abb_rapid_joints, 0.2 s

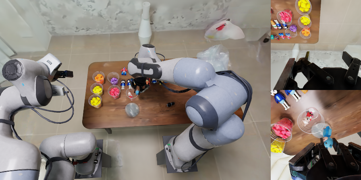R joints 38 -3 -10 -137 21 120 -135, 346 -45 165, -33 18 -93, -49 -87 1, 30. L joints 4 -62 7 -159 1 126 9, 353 362 394, 50 -2 -87, 0 100 -2, 88. Camera -117 -1 1090, 46 -3 -89, -6 -100 0
T_ROB_R: MoveAbsJ [37.8,-3.0,-9.6,-136.8,20.6,119.6,-134.9], vmax, fine, tool0;
T_ROB_R: g_MoveTo 29.5;
T_ROB_L: MoveAbsJ [4.4,-62.2,7.2,-158.6,0.7,126.4,8.7], vmax, fine, tool0;
T_ROB_L: g_MoveTo 88.0;

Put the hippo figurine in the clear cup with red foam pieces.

T_ROB_R: MoveAbsJ [37.6,10.2,-9.4,-122.0,23.8,107.0,-147.3], vmax, fine, tool0;
T_ROB_R: g_MoveTo 0.2;
